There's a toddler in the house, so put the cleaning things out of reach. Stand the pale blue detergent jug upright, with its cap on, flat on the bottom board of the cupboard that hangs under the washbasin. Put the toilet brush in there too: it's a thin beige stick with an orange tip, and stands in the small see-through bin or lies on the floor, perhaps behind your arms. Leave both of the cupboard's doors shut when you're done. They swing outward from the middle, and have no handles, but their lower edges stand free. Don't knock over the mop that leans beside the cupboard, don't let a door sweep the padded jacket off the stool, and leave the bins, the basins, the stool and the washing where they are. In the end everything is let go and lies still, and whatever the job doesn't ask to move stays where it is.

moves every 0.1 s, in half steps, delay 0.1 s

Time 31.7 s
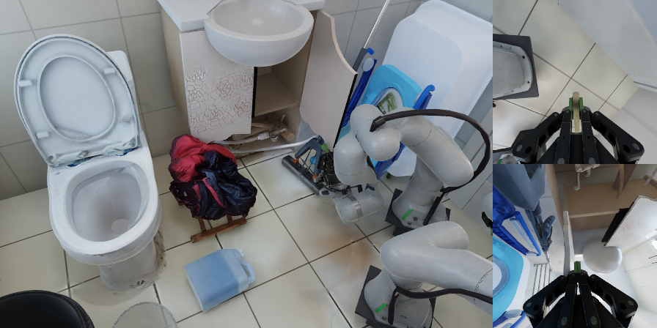C547 R589748519461436566414500449000e609680461 L738762422524597502588479458014e674670315

L481426484504484484490
L479422485505484481490
L478412487506480480490
L479426489507484484490
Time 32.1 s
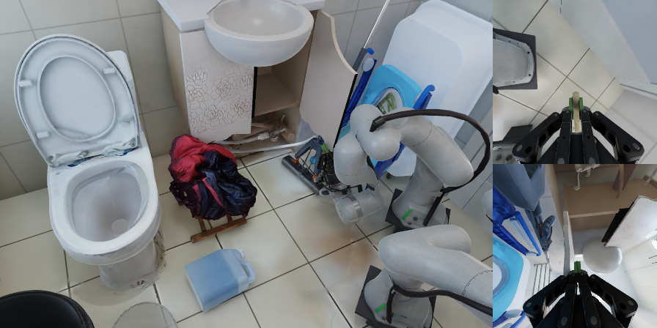C547 R589748519461436566414500449000e609680461 L736751420532595504589471466014e665668311

L477422489509484485490
L477416489509482485490
L474404488511480484490
L478422490511484487490
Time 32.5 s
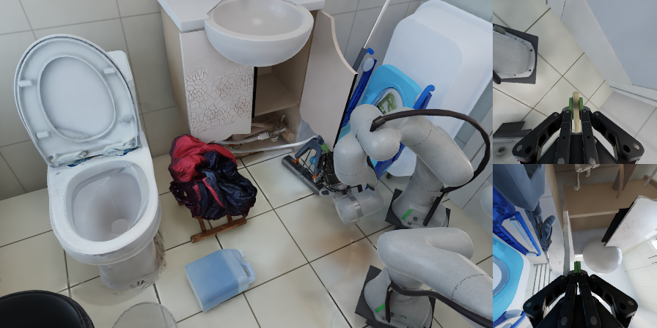C547 R589748519461436566414500449000e609680461 L735740418539592507590464474014e656667307

L476422487510484489490
L473418486508482490490
L471410487507478489490
L470400485505478490490
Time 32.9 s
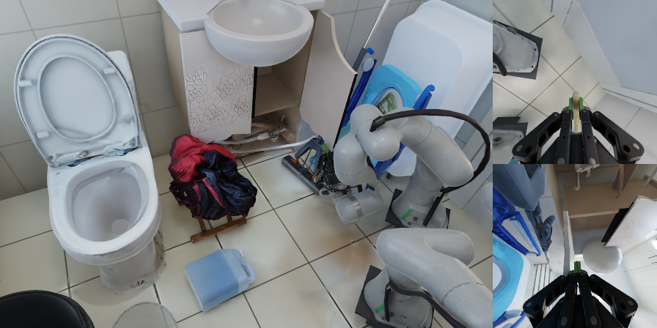C547 R589748519461436566414500449000e609680461 L732728416542590511590460481014e650671302

L468398482505478492490
L470406481505480492490
L472404482502480496490
L474402481502480499490
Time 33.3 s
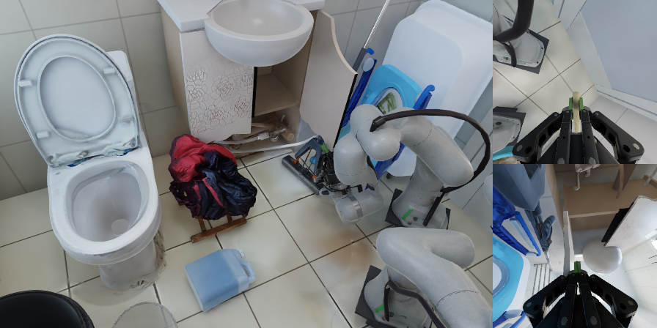C547 R589748519461436566414500449000e609680461 L726714414543589515590457493014e645676299

L480410482500482500490
R501506471 L478406483498480504490
R503512444 L473406483495480508490
R504512434 L478418490497482507490e516494507
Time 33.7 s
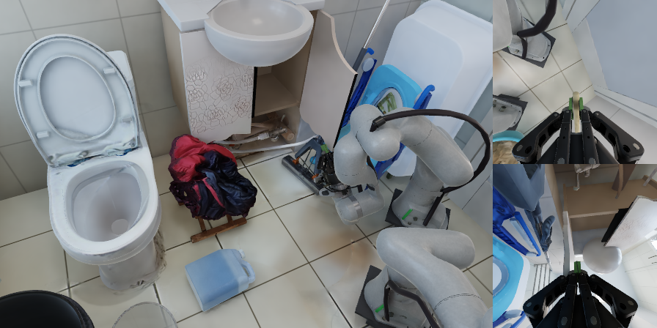C547 R588748517460437566415500448000e609680459 L721702410539591515592460504014e644677298

R510518421498504501500 L477416493495482510490e524482513
R515526413497508502500 L476418491492482514490
R516528422496510505500 L481426493489486513490
R516538422490514506500 L482426494486488516490
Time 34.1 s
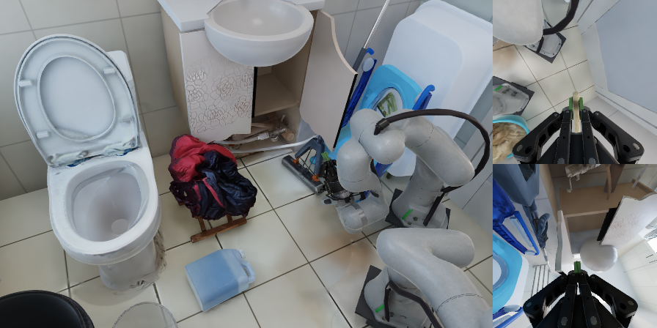C547 R589750507458439568415499447000e609680455 L716693408532593516593466513014e645675299

R518550426485520507500 L484428496484488519490
R521562426481522507500 L484430496482490520490
R522572425472528508500 L477424493477488524490
R526578423467532508500 L472418489474484527490
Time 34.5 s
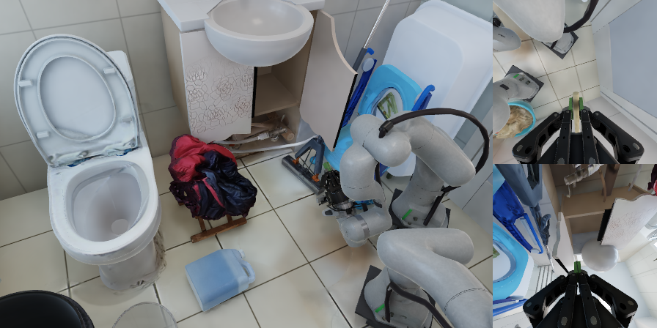C547 R589754495463445575413492451000e610679450 L710685406520597511595478523014e648669303

R523562446475528506500 L482432494479490520490
R523552460473532505500 L482430494482488520490
R523546476469538503500 L478430490481484523490
R525538492463544501500 L468426482482478528490
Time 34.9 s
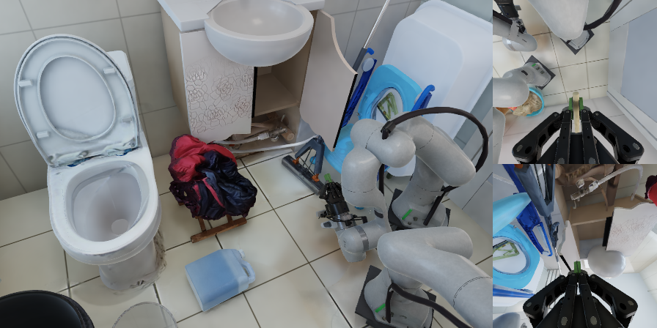C547 R590761486471457585409484461000e611679448 L704677404506600501594494534014e652660311

R523526500459550502500 L466422479484476528490
R523514507456552501500 L466426479488474526490
R523508511456552501500 L466430479491472527490
R523508511456552501500 L467438476494470525490
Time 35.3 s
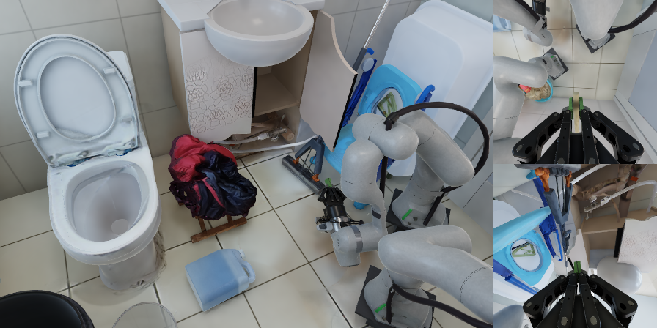C547 R592765485488477597404479483000e613673452 L694666399490599491585513550014e655654317

R524510509455552499500 L467442476498470524490
R524514504455552499500 L465448474503468524490
R524514502455550499500 L464452473506466522490
R523516500455550499500 L465458470511464522490
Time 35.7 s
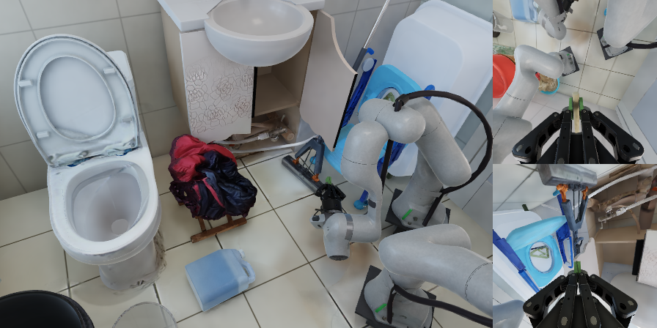C547 R593766486505495600402479504000e617664459 L687660395480597487573524564014e657653320

R524516497455550499500 L464462468514462519490
R523514495452550499500 L461468467519460519490
R521514492452550499500 L459472464521460520490
R518512491452550499500 L460476461524460520490
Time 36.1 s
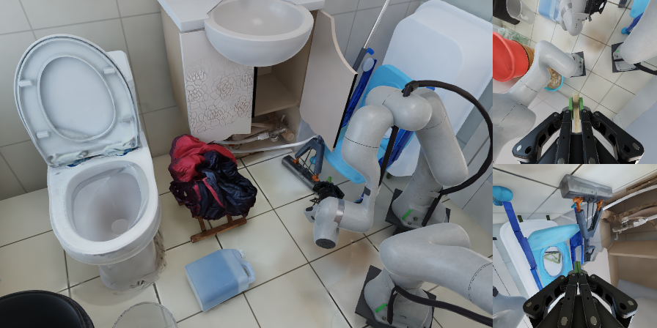C547 R595767487524515596405483526000e622657466 L679654390471595486553528580014e660653321

R518508491453550500500 L462478460524460520490
R523500488453548500500 L462480460527460521490
R526494484453546503500 L460480461527460521490e558554483
R532478483450542507500 L459480464524460520490e558552488
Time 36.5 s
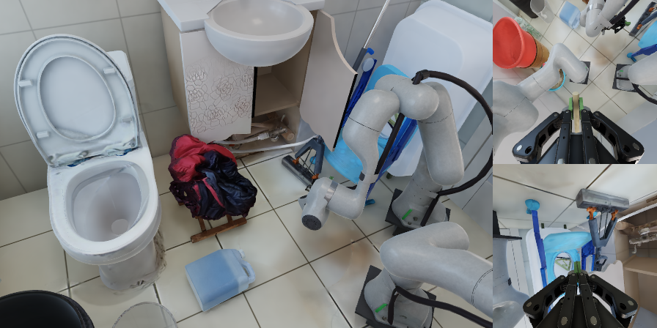C547 R597768487541535584412492546000e629651472 L670649384463592488529524593014e663658318

R538466482451538511500 L459480464524460520490
R551446483451534516500 L458484469521458520490
R558432483453530519500 L456486473520458518490
R563418485458524523500 L453492480517462516490
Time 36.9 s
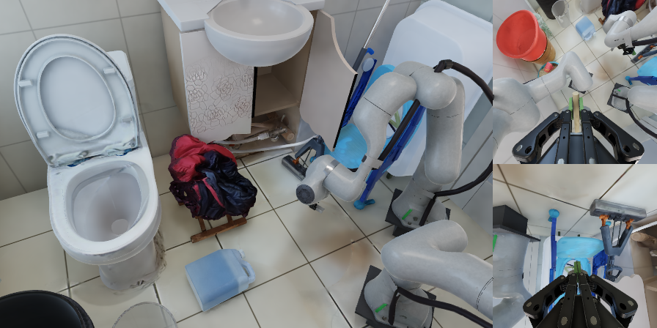C547 R601764486552554566420503561000e642641474 L662645378456589488503515599014e668662317

R564412486462520526500 L449498486513466513490
R554422488471516525500 L458506493508474509490
R550420490472514527500 L454514498506474506490
R548422487471514529500 L452518501504474507490
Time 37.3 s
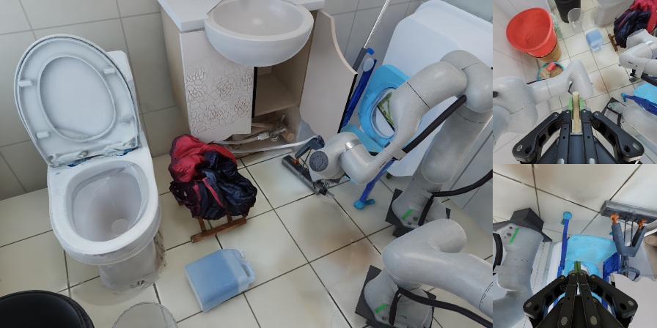C547 R610753485551569551425508565000e668631462 L654642374453587484482509598014e671664317

R544426487469514530500 L448518504504476507490
R540420492470512535500 L440522509503474505490
R535416493469510538500 L431524514503472505490e542524512
R526430489473508533500 L439524516505476504490e543524513
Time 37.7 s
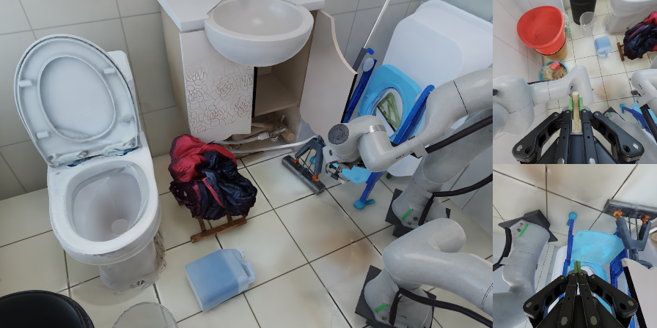C547 R618742486545580540427507568000e694632448 L645642373454586476466508594014e672664318

R522430494475506536500 L431528521502474503490
R521430499476506538500 L425530523502472503490
R514442496478506532500 L434528522500478504490
R508442505479506534500 L429530525498478501490
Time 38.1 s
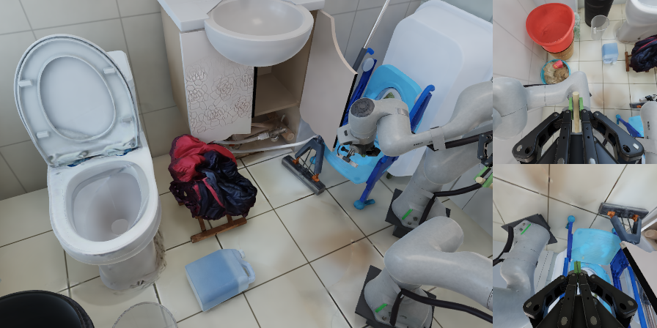C547 R623732490531589533426501568000e714640442 L635644374459586468450508586014e675663321

R504444510482506536500 L423530531496476498490
R497448511483506534500 L425528534496478498490
R489450521485504537500 L417530541494478494490e520472551
R483450529489502540500 L412530544493478493490e516462561
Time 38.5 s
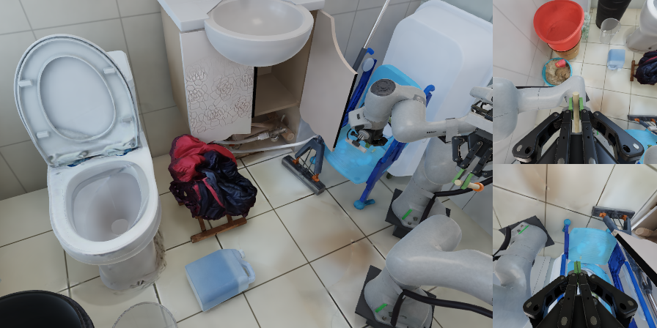C547 R626725495518594528427494568000e726647439 L625647375466586461437510577014e677661325

R480452536492502540500 L412530544492476491490
R480452547496504540500 L412530547491476489490
R479452557499504540500 L410532548491476489490
R481450568502504538500 L407532552491478489490
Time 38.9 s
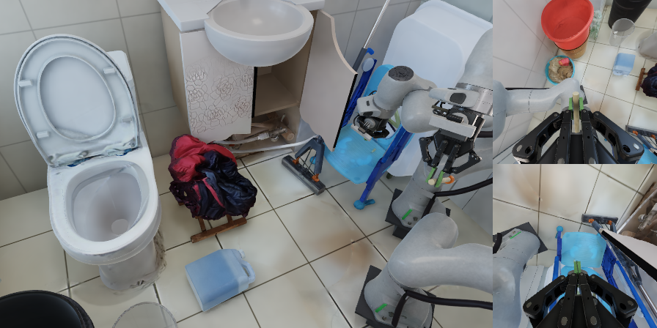C547 R623720500501597526429483568000e734654438 L612651379477585453426516566014e677655333

R485458556502504529500 L428524544495486491490
R487456559502506529500 L430526547494486490490
R485454563504506533500 L430526550496484490490
R482450574506506536500 L423530554495480489490e466446586
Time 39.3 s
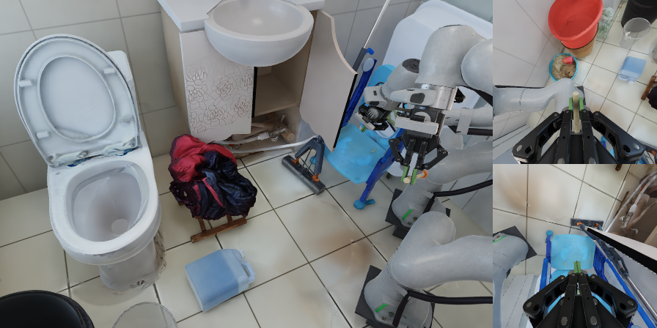C547 R621716508485595527432471567000e738659436 L601656384488584447419523554014e674647343

R489458558503506528500 L440522548499486491490e476460571
R491456562503506528500 L440524555500484488490
R490452567503506531500 L440524567504482488490
R489446577503506536500 L442526578504480488490
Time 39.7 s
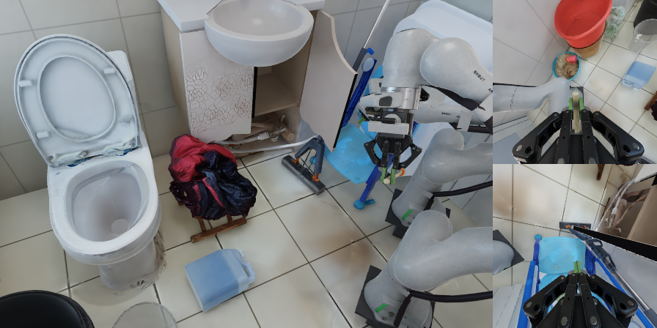C547 R619712517471591529436459565000e740661435 L591660387499582442414529542014e668641352

R495456561502508527500 L440532590508478486490
R502466541500508516500 L438536599508474483490
R503474524500508507500 L442536597509476485490
R503476517499508505500 L445538602511474484490
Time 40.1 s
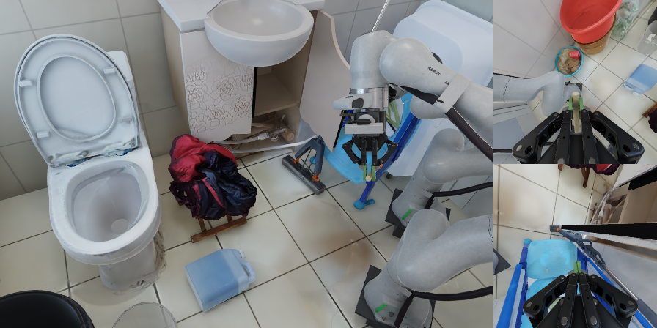C547 R617709523461587530441451564000e740662435 L583665394512581442410534529014e659634362

R503476517499508505500 L448538607514474484490
R503476517499508505500 L456534604515476486490
R505478516498508504500 L461536608518476487490
R505482511498506501500 L464536613520474487490
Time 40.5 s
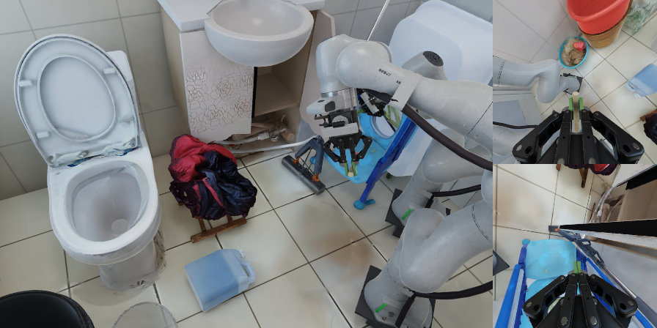C547 R617708524460586531442450565000e740663434 L575671403526580446409539514014e646630371

R501488506 L469534610522476489490
R498494501 L473536613522476489490
L478536617523474491490
R498504497e504494514 L484536615523476491490
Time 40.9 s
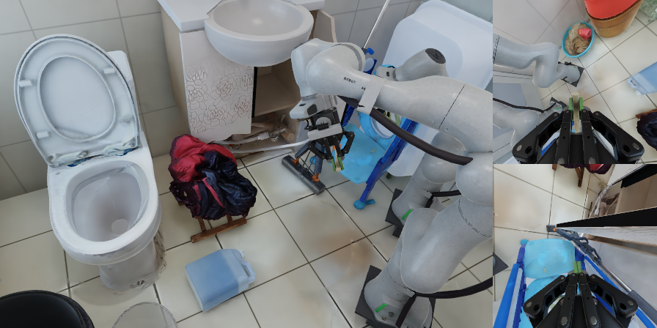C547 R618706526460586532444449566000e740663433 L570677414538581455410543502014e635629376

R498504497e504496514 L489524593522484494490
R496504498 L496518585520488495490
R495502499 L500512580521488496490
R493502497 L504510580521488496490
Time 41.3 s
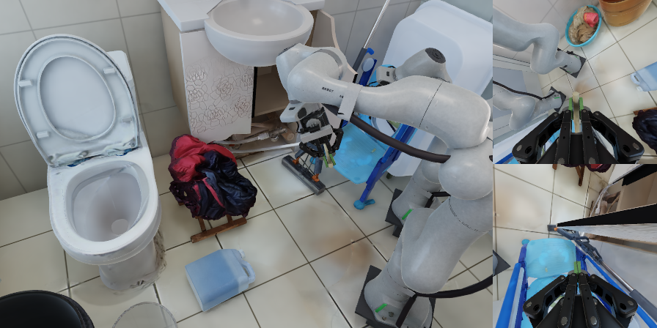C547 R618706525461586532445450567000e740663434 L567683423544581463411545493014e628629379

R493502497 L504510575521490496490
R495502499 L504508568520492497490
L504506563517494497490
L504506561517496497490
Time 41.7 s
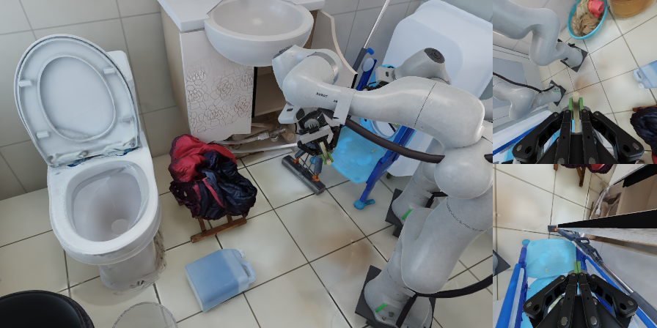C547 R618706525461586531444450566000e741662435 L567685428547582468412546489014e626629380

L504504561517496497490
L504504561518496498490
L504504561518496498490
L506500555517498497490
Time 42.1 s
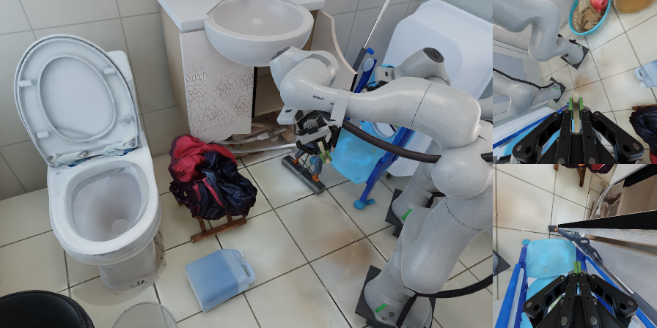C547 R617706525461587531444451566000e740662436 L567686431548583471413547487014e625630380

L506498548517500497490
L505496544515500498490
L505494544515502498490
L507494542515502498490
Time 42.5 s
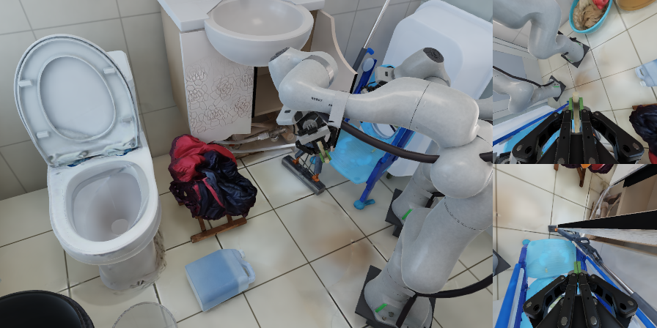C547 R617706525461587531444451566000e740662436 L567687432549583472413547486014e624630380

L507494542515502498490
L505494535512502500490
L502496522507502500490
L500498512
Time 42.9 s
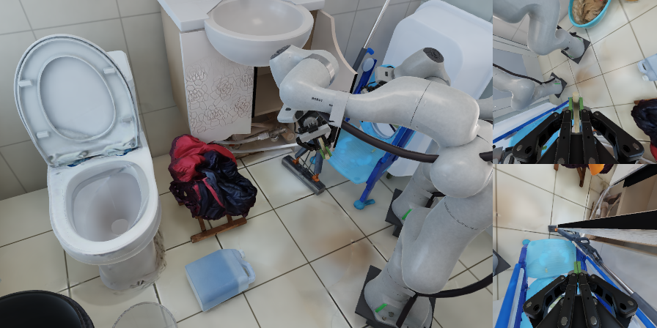C547 R617706525461587531444451566000e740662436 L568686437549584477413548489014e624630381

hold
hold
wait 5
L504514526505494497490
L508526551510486494490
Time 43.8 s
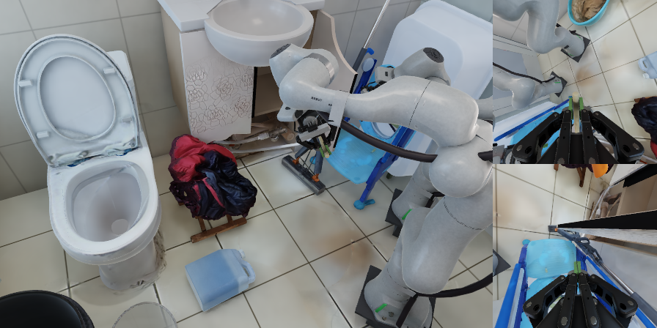C547 R617706525461587531444451566000e740662436 L568686438549584478413548490014e624630381

L511540575514478492490
L511540564509480492490
L514546564507478493490
L517548567509476492490
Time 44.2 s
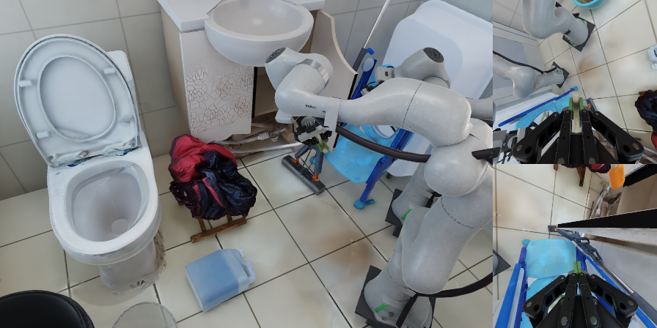C547 R618706525461587531444451567000e740662435 L568690448554584488416552487014e621630382

L521550576512472493490
L520542560507478493490
L520544560507478493490
L522546566507476493490
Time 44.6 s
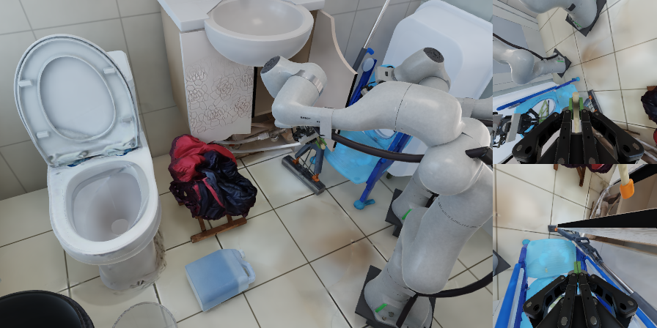C547 R618706525461587531444451567000e740662435 L569696459558582501420557483014e619631383

L522550578509474492490
L521544562507478493490
L524544565506478491490
L522546571508476490490
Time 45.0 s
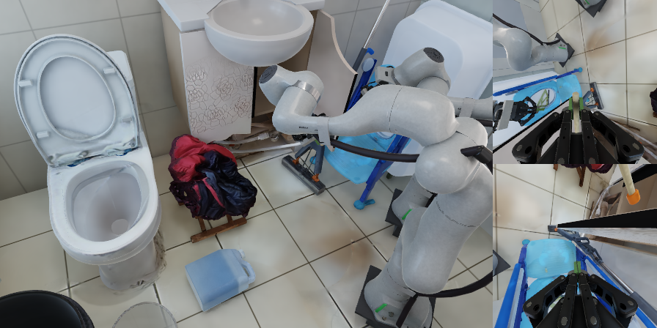C547 R617706525461587531444451566000e740662435 L570701470560579513424561478014e618631384

L523548580510474489490
L521542562506480491490
L521542565506478491490
L518540571507476489490
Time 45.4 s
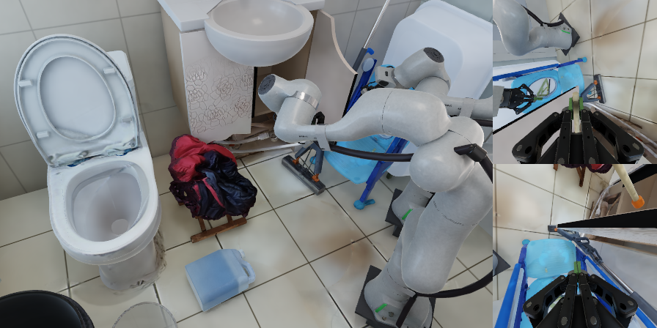C547 R617706525461586531444451566000e740662435 L571706481561575525429566475014e616631385

L518540583509472488490
L518534560505480490490
L515534563506480487490
L511532571507478484490
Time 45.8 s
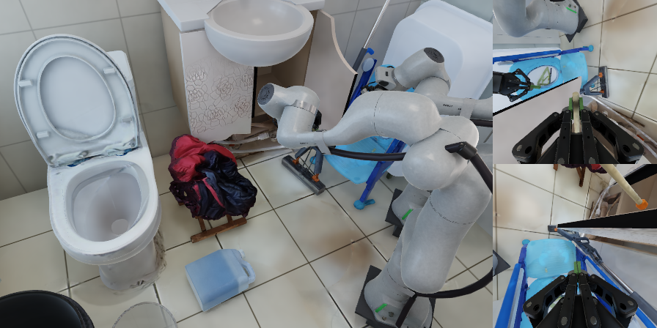C547 R618706525461586531444450566000e740662435 L571710493562570537436572472014e613632387

L509532584508474483490
L507534592509472480490
L506534595510472478490
L505532593510474478490
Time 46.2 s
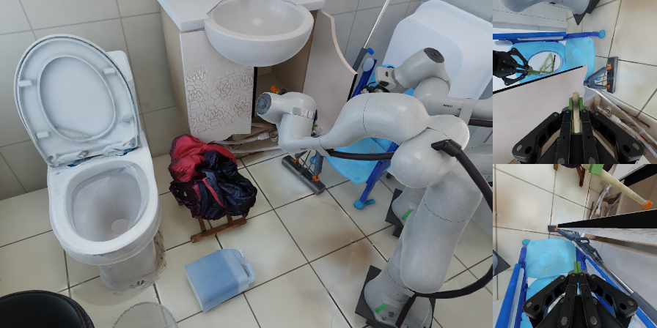C547 R618706525461586531444450566000e740662435 L570713505562561550446579470014e609634390

L500528592508474479490
L495524595508472479490
L492518594507474481490
L487514597508472483490
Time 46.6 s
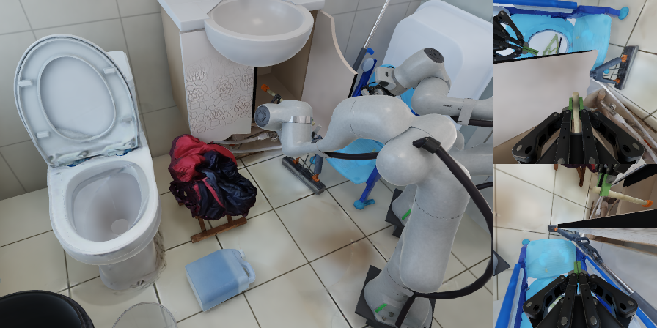C547 R618706525461586531444450566000e740662435 L568716518559551563459586469014e603637394

L482512598508470483490
L481510591507470484490
L475510590506470487490
L471508590504468488490
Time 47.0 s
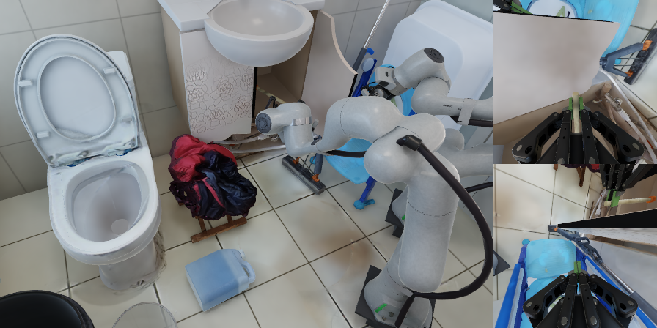C547 R618706525461586531444450566000e740662435 L564717531552542575471591470014e599640398

L471506586504470491490
L466502586502468492490
L462500587500466493490
L461500582501466495490
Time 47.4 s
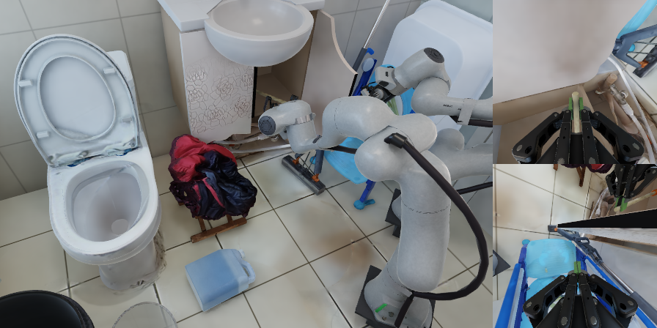C547 R618706525461586531444450566000e740662435 L556717543539537584480593469014e596644402

L460500583501464495490
L455502584501462495490
L461504575500466496490
L452508571498462497490
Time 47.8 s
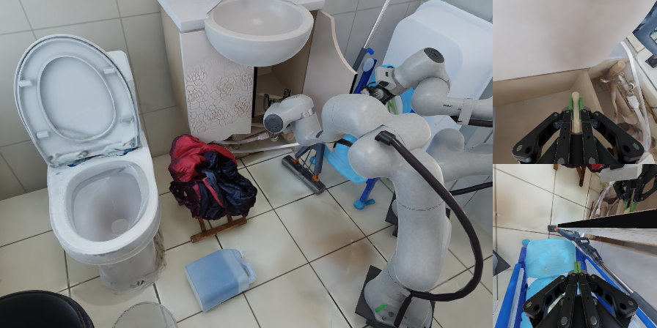C547 R618706525461586531444450566000e740662435 L548716553523535591488594467014e594647407

L444510569498458497490
L460510553498468497490
L458516542496466498490
L450522533493460497490
